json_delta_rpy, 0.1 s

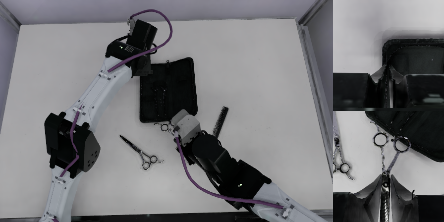R 265 -43 99, 61 53 -59, 65 -76 0, 12. L 526 85 39, 48 1 -88, 1 -100 -1, 2. Camera 152 0 761, 29 0 -96, -2 -100 0

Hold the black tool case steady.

{"right": {"grip": 0.00}, "left": {"position": {"x": -8.0, "y": 3.6, "z": -3.5}, "rotation": {"roll": 0.0, "pitch": 0.3, "yaw": 2.5}, "grip": 0.00}}
